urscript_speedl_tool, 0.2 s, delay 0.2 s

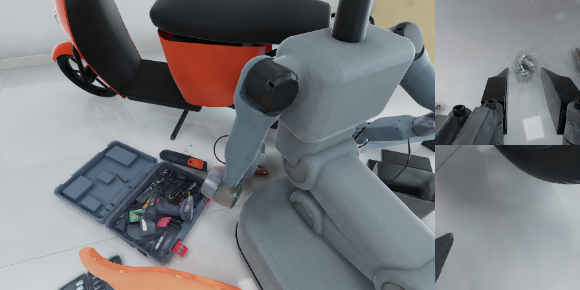R 469 935 1005, -55 60 58, 73 0 69, 101. L 132 987 944, -7 73 68, 99 0 11, 26. Camera 1033, 0 71 70, 100 0 0

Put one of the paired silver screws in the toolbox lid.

speedl(in_tool([0.000, 0.000, 0.000, 0.00, 0.00, 0.00]), a=5) # right
rq_move(0) # right
speedl(in_tool([-0.017, 0.005, 0.033, -0.08, 0.00, 0.06]), a=5) # left
rq_move(195) # left
